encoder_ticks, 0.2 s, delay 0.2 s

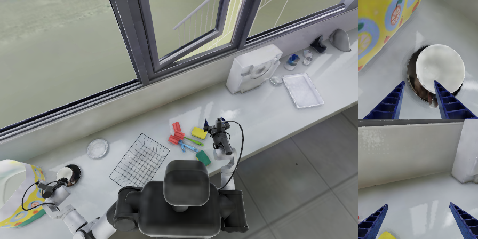R joints -10 -10 -3 -117 -17 43 -95, 538 -217 214, 96 15 -24, 15 -99 1, 103. L joints 27 43 51 -80 51 53 70, 116 779 102, 36 55 -76, 91 -40 14, 51. Camera -9 -16 1326, 44 3 -90, 2 -100 -2
1930,1929,2018,719,1859,2542,970,103,2359,2541,2633,1141,2631,2648,2848,51

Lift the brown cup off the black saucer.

1930,1929,2018,719,1859,2542,970,103,2271,2548,2588,1228,2528,2618,2768,34
